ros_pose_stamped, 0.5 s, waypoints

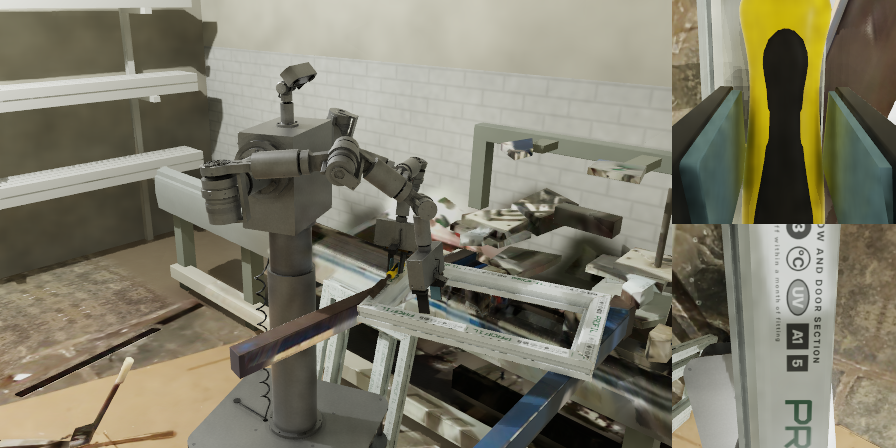R 505 -144 1069, 16 -1 -99, -12 -99 0, 82. L 339 83 1047, -2 -23 -97, -99 11 0, 27. Base. Camera 826 -1623 1840, -35 87 -34, 93 38 0
right_pose: {position: {x: 0.5054, y: -0.1444, z: 1.0694}, orientation: {x: 0.995, y: -0.061, z: 0.079, w: 0.003}}
right_gripper: {position: 0.0817}
left_pose: {position: {x: 0.3389, y: 0.0828, z: 1.0470}, orientation: {x: 0.662, y: -0.740, z: 0.081, w: 0.087}}
left_gripper: {position: 0.0271}
base: {forward: 0.0000, left: 0.0000, turn_left: 0.000}

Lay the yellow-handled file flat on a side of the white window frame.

right_pose: {position: {x: 0.5054, y: -0.1442, z: 1.0694}, orientation: {x: 0.995, y: -0.060, z: 0.080, w: 0.002}}
right_gripper: {position: 0.0820}
left_pose: {position: {x: 0.3401, y: 0.0824, z: 1.0381}, orientation: {x: 0.661, y: -0.740, z: 0.083, w: 0.088}}
left_gripper: {position: 0.0498}
base: {forward: 0.0001, left: 0.0000, turn_left: 0.000}
